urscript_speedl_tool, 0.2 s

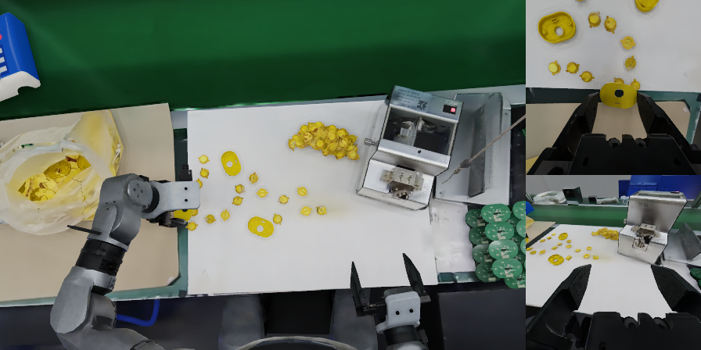R 150 752 -5, -15 33 93, 99 1 16, 82. L -207 813 102, 31 95 -1, 7 -4 -100, 51. Camera 851, -6 98 20, 100 6 0

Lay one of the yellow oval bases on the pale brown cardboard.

speedl(in_tool([0.000, 0.000, 0.000, 0.00, 0.00, 0.00]), a=5) # right
rq_move(0) # right
speedl(in_tool([-0.111, 0.070, -0.037, 0.39, 0.04, -1.14]), a=5) # left
rq_move(129) # left
